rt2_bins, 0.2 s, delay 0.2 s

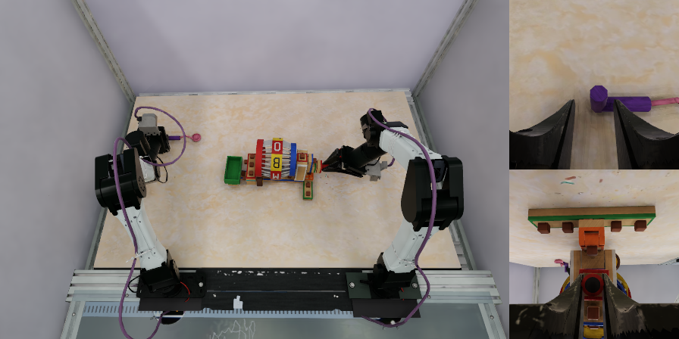R 346 -173 94, 4 50 -86, -100 9 1, 17. L 519 412 40, 96 0 -27, 0 -100 0, 38. Camera -157 25 959, 50 4 -87, 1 -100 -4

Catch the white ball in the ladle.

0 128 128 128 128 128 128 245 128 128 129 129 127 128 194
